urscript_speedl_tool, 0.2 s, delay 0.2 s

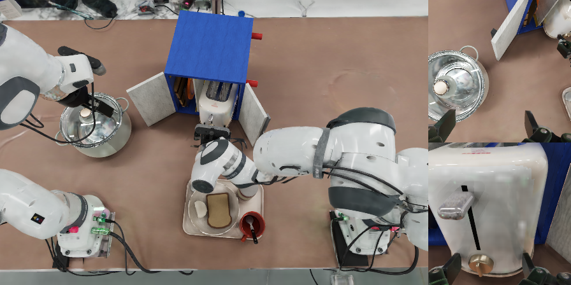R 0 973 434, 11 55 83, 99 1 -14, 77. L -342 665 351, 7 98 16, 92 0 -40, 85. Camera 1036, 0 94 35, 100 0 0

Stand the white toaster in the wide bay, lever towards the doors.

speedl(in_tool([0.019, -0.001, 0.032, -0.01, 0.05, -0.02]), a=5) # right
rq_move(24) # right
speedl(in_tool([0.000, 0.000, 0.000, 0.00, 0.00, 0.00]), a=5) # left
rq_move(0) # left
